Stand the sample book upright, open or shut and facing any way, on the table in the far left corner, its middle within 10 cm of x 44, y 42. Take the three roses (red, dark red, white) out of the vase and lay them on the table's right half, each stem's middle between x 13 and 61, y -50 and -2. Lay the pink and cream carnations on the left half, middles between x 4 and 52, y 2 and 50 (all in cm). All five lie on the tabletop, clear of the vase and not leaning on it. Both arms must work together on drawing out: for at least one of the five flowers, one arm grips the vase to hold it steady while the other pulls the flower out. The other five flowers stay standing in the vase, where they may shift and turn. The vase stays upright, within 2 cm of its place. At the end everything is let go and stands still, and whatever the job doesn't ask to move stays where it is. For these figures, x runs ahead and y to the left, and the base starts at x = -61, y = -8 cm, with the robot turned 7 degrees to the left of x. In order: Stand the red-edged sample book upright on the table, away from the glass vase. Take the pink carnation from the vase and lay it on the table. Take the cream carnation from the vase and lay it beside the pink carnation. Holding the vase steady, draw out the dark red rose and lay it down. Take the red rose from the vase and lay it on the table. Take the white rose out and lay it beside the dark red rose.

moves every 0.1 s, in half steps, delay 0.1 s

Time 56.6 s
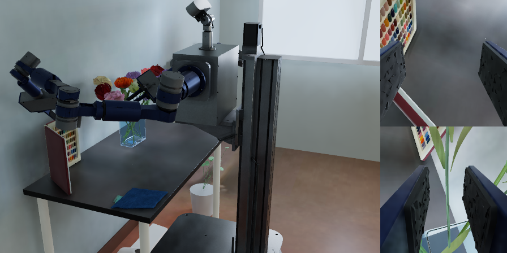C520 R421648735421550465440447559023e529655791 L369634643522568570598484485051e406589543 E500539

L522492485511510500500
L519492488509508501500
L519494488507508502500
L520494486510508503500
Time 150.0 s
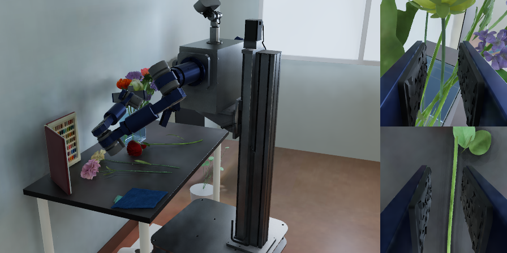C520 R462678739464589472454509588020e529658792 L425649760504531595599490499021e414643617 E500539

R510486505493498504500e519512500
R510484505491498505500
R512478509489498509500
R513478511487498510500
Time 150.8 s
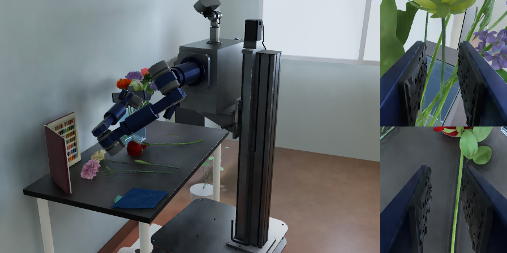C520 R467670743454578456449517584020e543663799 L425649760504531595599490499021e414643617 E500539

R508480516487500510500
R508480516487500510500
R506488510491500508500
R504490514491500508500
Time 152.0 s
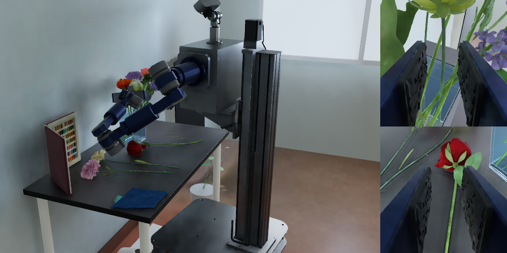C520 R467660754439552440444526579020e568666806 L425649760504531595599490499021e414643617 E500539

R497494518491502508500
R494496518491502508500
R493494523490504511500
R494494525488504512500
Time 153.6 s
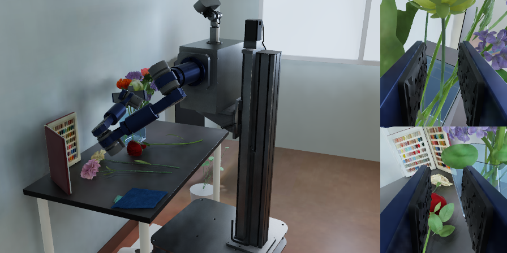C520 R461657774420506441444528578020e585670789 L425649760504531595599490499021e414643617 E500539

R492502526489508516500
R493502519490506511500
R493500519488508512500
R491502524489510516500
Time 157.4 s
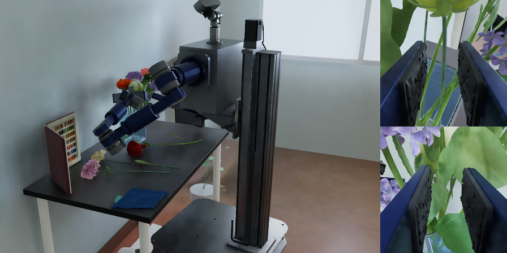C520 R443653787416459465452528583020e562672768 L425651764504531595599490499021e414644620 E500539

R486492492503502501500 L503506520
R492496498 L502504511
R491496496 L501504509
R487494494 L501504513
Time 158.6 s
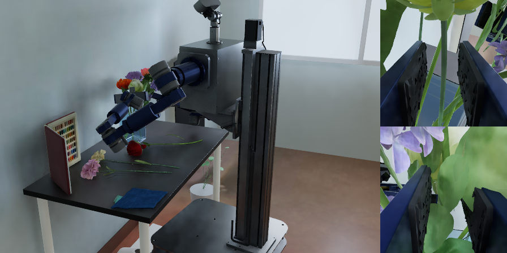C520 R437649784416459465452527584020e558672767 L426654772504531595599489499021e416645627 E500539

R493498497 L501502506
R493498497 L500502507
R493496497 L500502507
R492496498 L500502507
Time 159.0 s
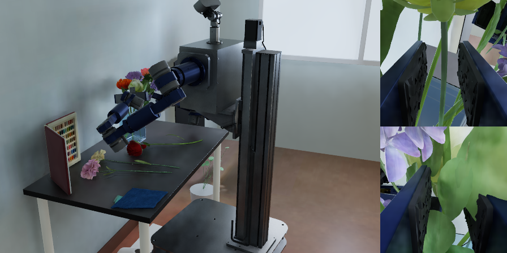C520 R436649784416459465452527584020e557672767 L426654773504531595599489499021e416645629 E500539

R492496498 L501502509
R493496497 L502502508
R493498497 L501502506
R496498498500500500485 L500500504500500500484
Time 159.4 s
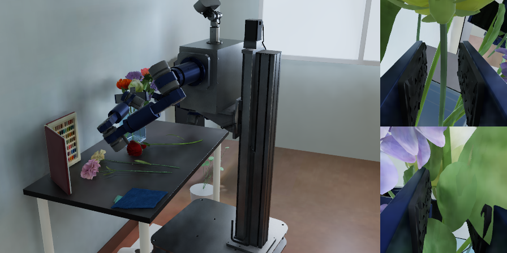C520 R434648783416459465452526584020e556671767 L426655775504531595599489499021e416645630 E500539

R500500500500500500485 L500500500500500500484
hold
hold
hold
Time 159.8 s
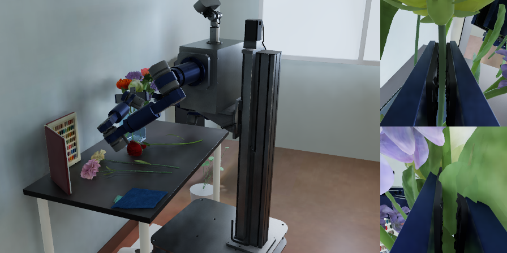C520 R434648783416459465452527584004e556671767 L426654775504531595599489499003e416645630 E500539

hold
R500500500500500500506
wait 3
R503492505
R509482511
R511480514
R509482515
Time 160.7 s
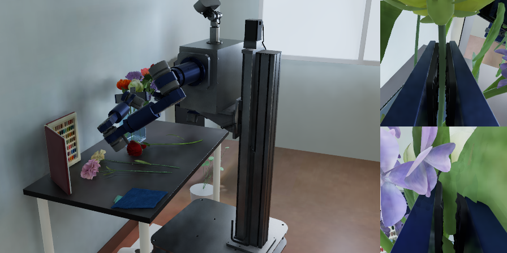C520 R435645784416459464452527583004e556672768 L426654775504531595599489499003e416645630 E500539

R509480515
R508484514
R508484514
R509482515
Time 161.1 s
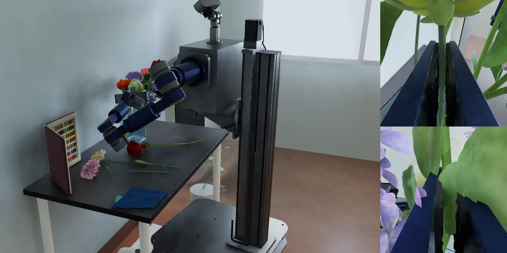C520 R437641787416459464452527583004e558672770 L426654775504531595599489499003e416645630 E500539

R510482517
R510482517
R512480516
R512480516
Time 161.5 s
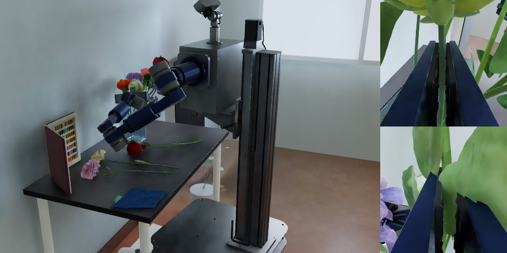C520 R439637791416459464452527583004e559672772 L426654775504531595599489499003e416645630 E500539

R512480516
R511480514
R507490507
R508490509
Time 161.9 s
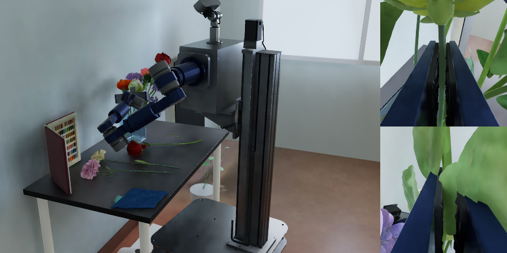C520 R441633793416459465452527583004e560672774 L426654775504531595599489499003e416645630 E500539

R511482514
R513480513
R513480513
R514480515
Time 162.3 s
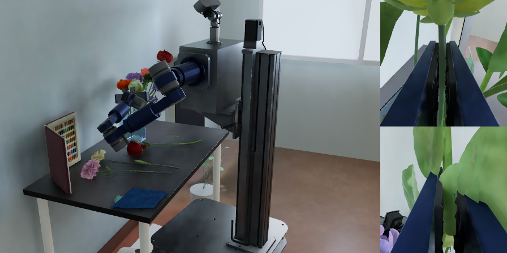C520 R444629796416459464452527583004e561673776 L426654775504531595599489499003e416645630 E500539

R514482515
R513480513
R513480513
R514480515
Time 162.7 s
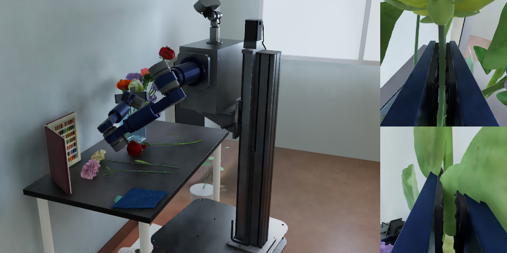C520 R447625799416459464451527583004e563673779 L426654775504531595599489499003e416645630 E500539

R514480515
R513480513
R513480513
R513480513
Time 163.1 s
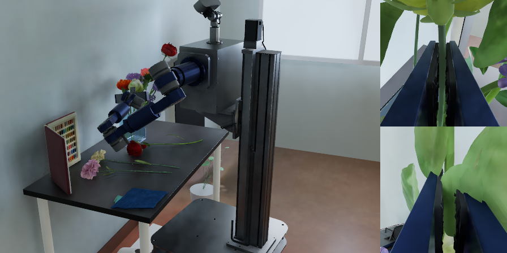C520 R450621802416459464451528583004e564673781 L426654775505531595599489499003e416645630 E500539

R511478514
R509478515
R511478514
R509478515
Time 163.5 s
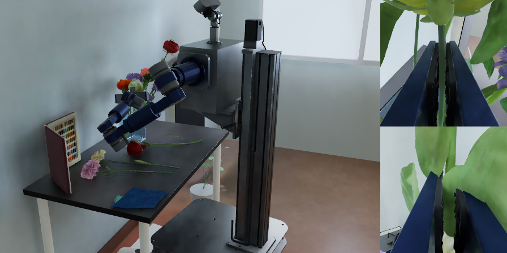C520 R452617805416459465452528583004e565672785 L426654775505531595599489499003e416645630 E500539

R507478515
R507478515
R508476514
R504486507
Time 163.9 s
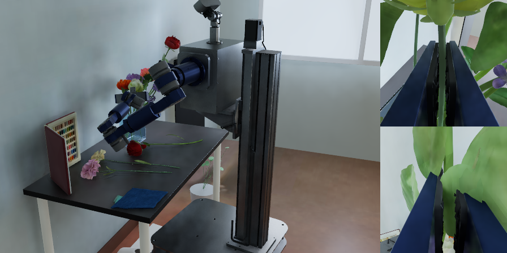C520 R454612809416459465452527583004e565672788 L426654775505531595599489499003e416645630 E500539

R504488510
R507482515
R508478514
R508478514
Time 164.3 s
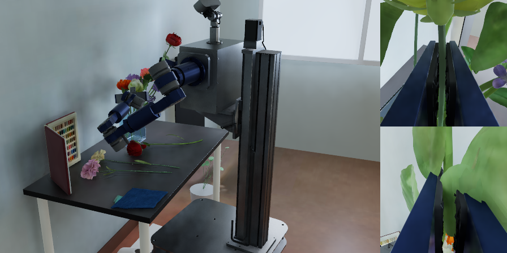C520 R455609811416459465452527583004e565671791 L426654775505531595599489499003e416645630 E500539

R504488510
R504486510
R506480513
R507478515
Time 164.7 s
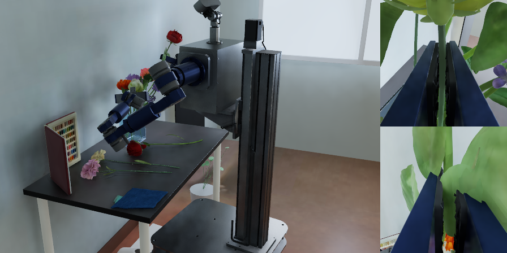C520 R456605814416459465452527583004e565671795 L426654775505531595599489499003e416645630 E500539

R508480514
R508480514
R507478515
R505484511
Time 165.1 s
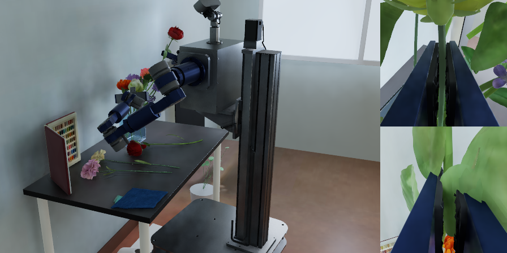C520 R458601817416459465452527583004e564670798 L426654775505531595599489499003e416645630 E500539

R503494505
hold
hold
hold
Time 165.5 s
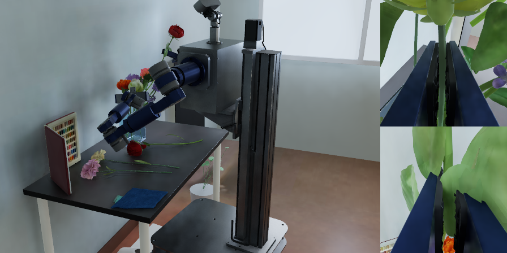C520 R458600817416459465452527583004e564669801 L426654775505531595599489499003e416645630 E500539

R504490507
R506480513
R507478515
R507482512
R506492517500498496500
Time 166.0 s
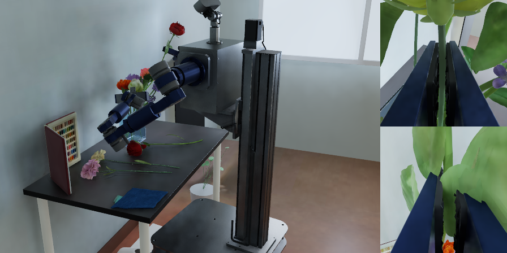C520 R460596821416460465452528583004e565667805 L426654775505531595599489499003e416645630 E500539

R507498524500498493500
R508500525502498492500
R504500514501498495500
R502506515502498492500
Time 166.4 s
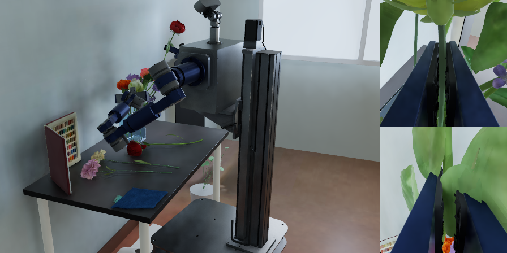C520 R461595825414464463452529583004e566665810 L426654775505531595599489499003e416645630 E500539

R505512520502498487500
R505514523502498487500
R505516523502498487500
R505516523503498486500
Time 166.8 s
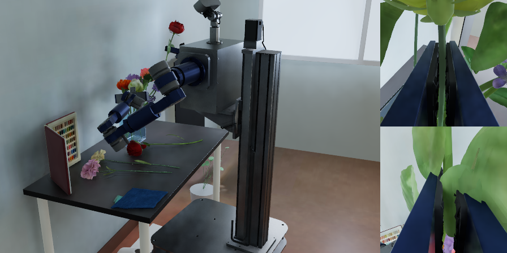C520 R462598829412472461454533582004e569662816 L426654775505531595599489499003e416645630 E500539

R504510514502498492500
R503510512502498492500
R503516520502498487500
R504518521502498487500
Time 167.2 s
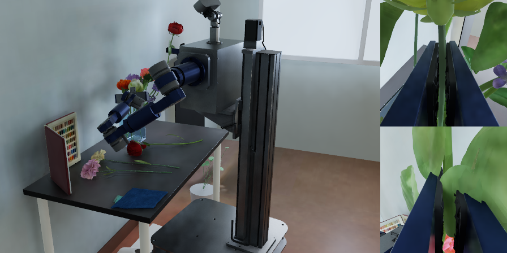C520 R463601833411480460455536582004e571658822 L426654775505531595599489499003e416645630 E500539

R505516520502496487500
R504516521501496486500
R503514517501498490500
R502516515503498489500 L504498502499500503500
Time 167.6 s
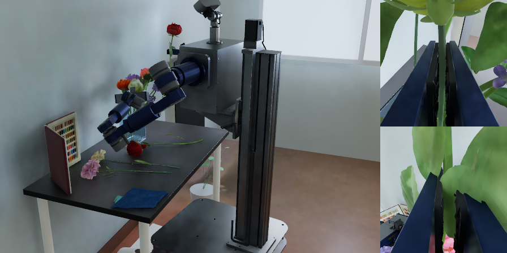C520 R464604838410489458457539581004e574653828 L426654775505531595599489499003e416645631 E500539

R502520515502498487500 L506496506
R503522517502498487500 L506496506498500504500
R503522517502498485500 L508496505
R503522517502500485500 L508496505498500504500
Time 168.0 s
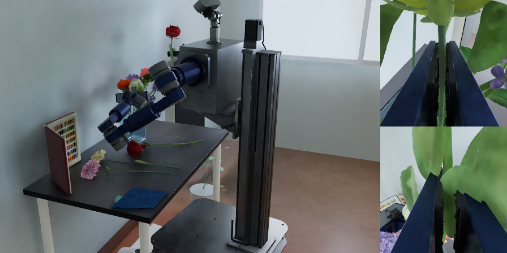C520 R465609841410498456460542581004e575649832 L427654776503533595600492499003e416644632 E500539

R503516512501500490500 L505498504
R501518509501498490500 L509494506498500504500
R499524510500498488500 L511490507497500507500
R500526512502500487500 L512488509497502507500
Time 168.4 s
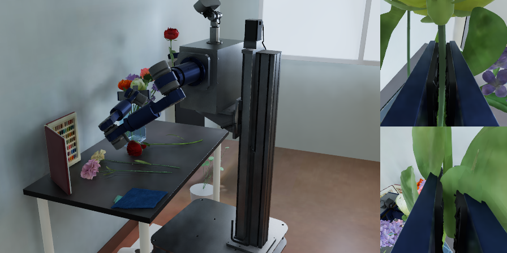C520 R465613844411506455463545581004e577646835 L429653777502534594600496499003e416644635 E500539

R503526512502500487500 L512490509496502505500
R502526511502500487500 L512488509496500505500
R501520509501500490500 L510490508
R500520507501500490500 L507488507499500503500
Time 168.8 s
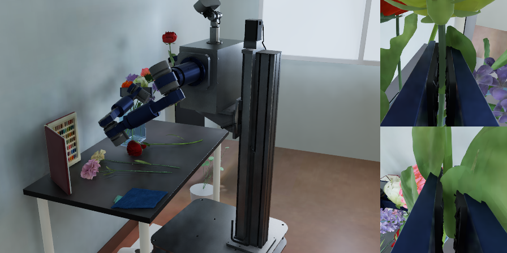C520 R465619846412516456467548581004e578642838 L431651779501537593600499499003e416641639 E500539

R500526507502500487500 L505484504
R500528507501500486500 L505482504499500503500
R500526507499500487500 L505484504
R501526506500500488500 L506484506499502503500
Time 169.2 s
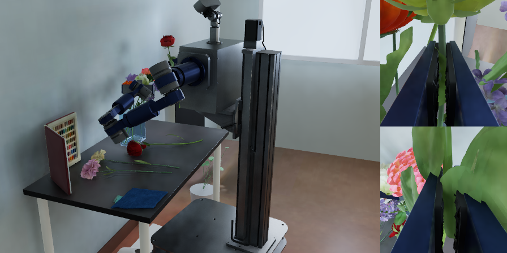C520 R465624847414523456472551581004e579640840 L432647780501538593600501499003e415639641 E500539

R500526504503500489500 L505484504e488480512
R499528505502500487500 L502482503
R499528503500500488500 L499482503
R499528503500502488500 L501482502
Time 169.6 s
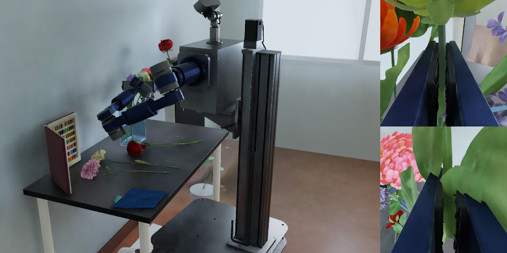C520 R465631848416532456477553582004e579637841 L433643781501538593600502498003e413636643 E500539

R499528503502502487500 L501482502
R499528503503500489500 L501482502
R499528503501500490500 L501482502
R499520503499500491500 L501486502
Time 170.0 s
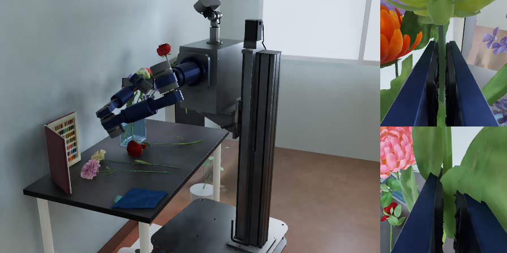C520 R465637849419539457482554582004e579635842 L433640781501538593600502498003e412634644 E500539

R498520501501502490500 L501486502
R498526501501502490500 L501484502
R500528500501500490500 L500482500
R497528499502500487500 L500482500
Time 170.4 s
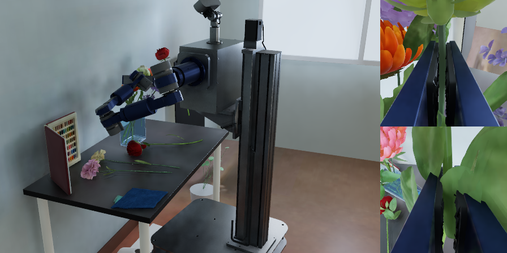C520 R464643849422546457487555583004e578634843 L433636781501538593600502498003e411632645 E500539

R497528499502502487500 L501482502
R498526501500502488500 L501482502
R500518500500500493500 L501486502e491482505
R499518498502500492500 L501486502e491480505
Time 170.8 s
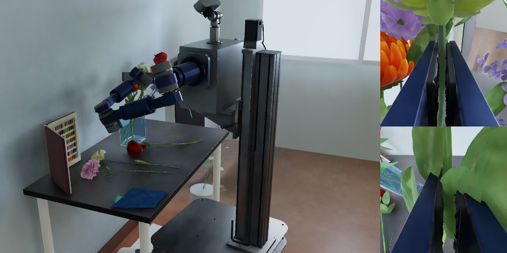C520 R464647849425551458492555583004e577632844 L434633782501538593600502498003e410630646 E500539

R498526497502500487500 L500482500
R498528497502502487500 L500480500
R498526497502502487500 L498480501
R498528497502500487500 L501480502
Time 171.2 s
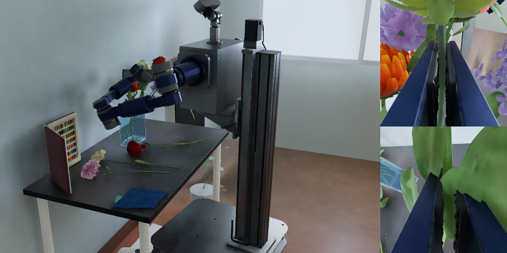C520 R464654848431560460499554584004e575631845 L434629782501538593600502498003e409626647 E500539

R498524497501500490500 L501482502
R497524495502500487500 L500480500
R497526495502500487500 L498478501
R496524493502502487500 L501478502
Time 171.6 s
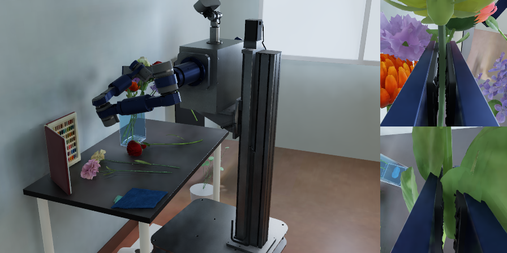C520 R463659847436566460503554584004e572630845 L434625782501538593600502498003e408623648 E500539

R498526492503502486500 L501478502
R498526492503500486500 L500478500
R499518494501500490500 L500484500
R496518493501500490500 L498484501
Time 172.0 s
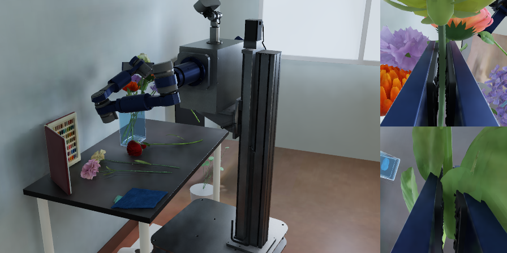C520 R463664846442572462509552585004e568630846 L434621782501538593600502498003e407620650 E500539

R496524490502500487500 L501480502
R497524488503500486500 L501476502
R496524490503500486500 L498478501e491472505
R496524490503500486500 L498478501e491470505
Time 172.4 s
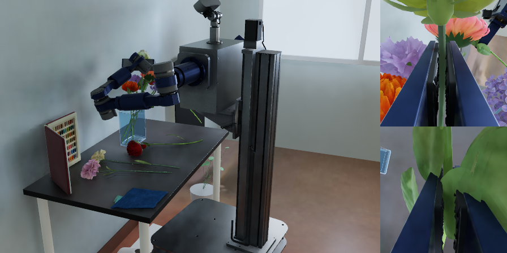C520 R463669844450578464514549586004e564629845 L434616782502538593600502497003e406617651 E500539

R498514492502502492500 L500486500
R496514490502500492500 L500486500
R497522488502500487500 L500480500
R495522484502500485500 L500476500
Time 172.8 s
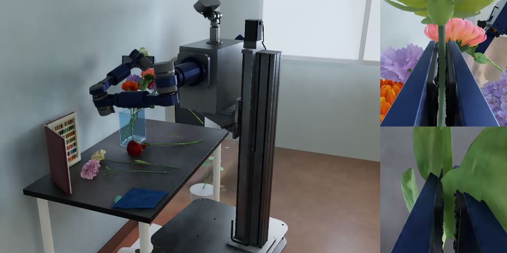C520 R462673842456583465519546586004e559629845 L434613782502538593600502498003e405613651 E500539

R496522486502500485500 L501478502
R496520486503500486500 L499478503
R495520484503500486500 L498482501
R495522484503500486500 L500486500
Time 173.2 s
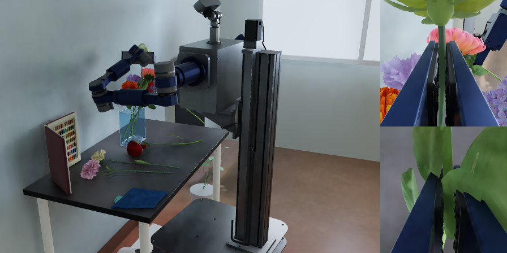C520 R461679838467589467525541587004e552629843 L434608783501538593600502498003e404609652 E500539

R495522484503500486500 L500486500
R495522484502500485500 L500486500
R496522482502500485500 L501486502
R495522484502500487500 L500492500
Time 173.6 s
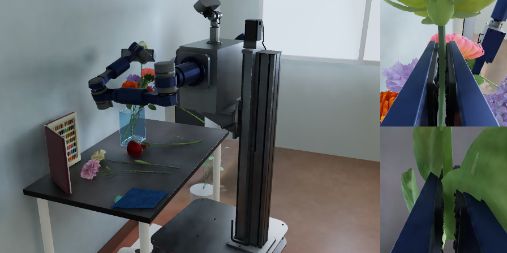C520 R461683835476592469529537588004e545628841 L434605783501538593600502498003e404608653 E500539

R496522486503500489500
R496522486503500489500
R496522486502500487500
R497524483503500486500
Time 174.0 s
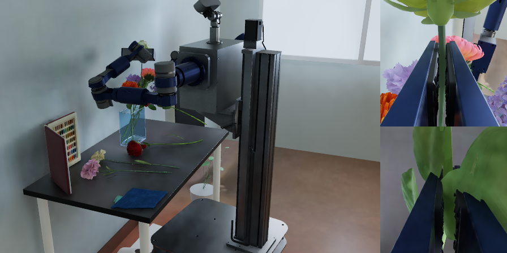C520 R460689832486595471533532589004e538628838 L434605783501538593600502498003e404607653 E500539

R496522486503500489500
R497522488501500490500
R498524489502500492500
R496526490502500492500
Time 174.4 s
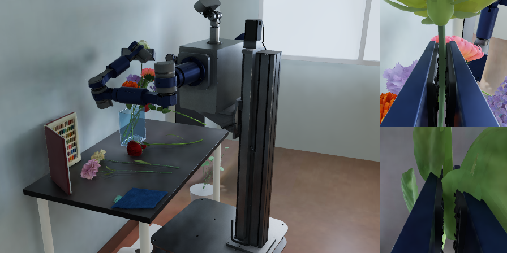C520 R460694829493596472536528589004e533628835 L434605783501538593600502498003e404607653 E500539

R496524490502500492500
R496520490500500493500
R498520492500500493500
R499518494
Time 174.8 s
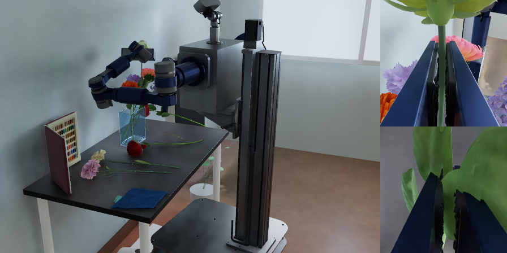C520 R459698828498596473538526589004e529628833 L434605783501538593600502498003e404607653 E500539

R499516494501500494500
R499514494
R499512494
R501512497501500497500
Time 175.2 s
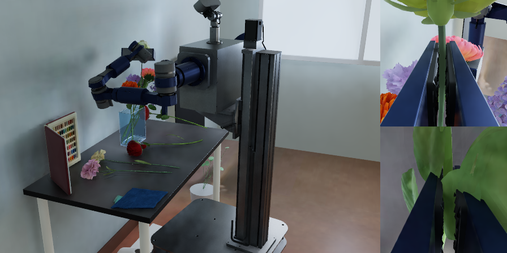C520 R458701827500596473539524589004e527628831 L434605783501538593600502498003e404607653 E500539

R500512500
R499512498
R499510498
R500508500
